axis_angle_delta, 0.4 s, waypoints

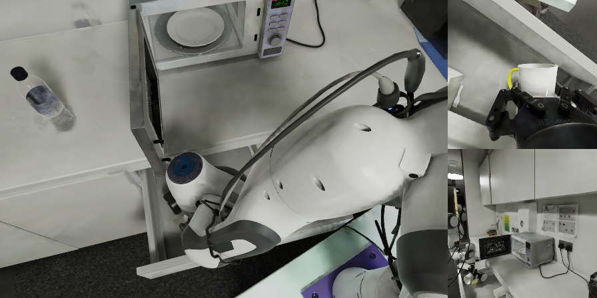R 369 253 299, -8 -3 -100, -27 96 -1, 82. Camera 170 305 1118, 40 -23 -89, -50 -86 -1

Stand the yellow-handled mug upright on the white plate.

position: 3.1 -6.0 10.4; rotation: -0.78 -0.45 0.43 14.9; gripper: 4.2
